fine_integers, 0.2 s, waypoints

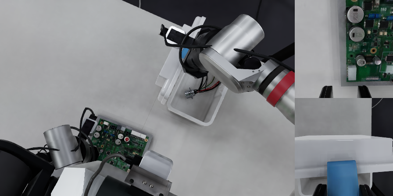R 430 1 272, 13 21 -97, 99 -6 12, 37. L 65 200 65, 1 0 -100, 5 -100 0, 27. Camera 146 16 1166, 14 6 -99, 41 -91 0
42978,150,27238,-22081,-21115,-3786,3743,6460,20046,6476,31391,772,106,2744

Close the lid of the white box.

42970,-1110,27204,-21894,-20882,-4127,2204,6474,20078,6477,31401,772,95,2656
